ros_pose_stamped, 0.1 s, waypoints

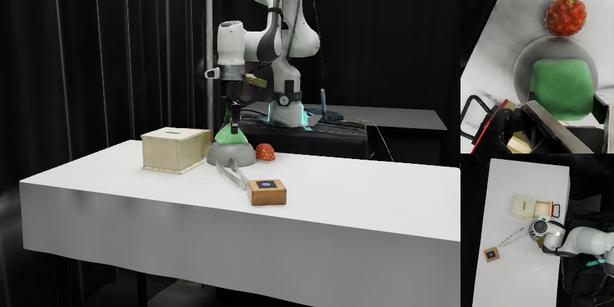R 440 -87 105, -1 0 -100, 86 51 -1, 74. Camera 1807 382 390, -92 -32 -24, -33 94 0
pose: {position: {x: 0.4396, y: -0.0867, z: 0.1053}, orientation: {x: -0.496, y: -0.869, z: 0.004, w: 0.004}}
gripper: {position: 0.0740}

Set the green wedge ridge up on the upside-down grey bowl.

pose: {position: {x: 0.4393, y: -0.0863, z: 0.1080}, orientation: {x: -0.492, y: -0.871, z: 0.002, w: 0.003}}
gripper: {position: 0.0872}
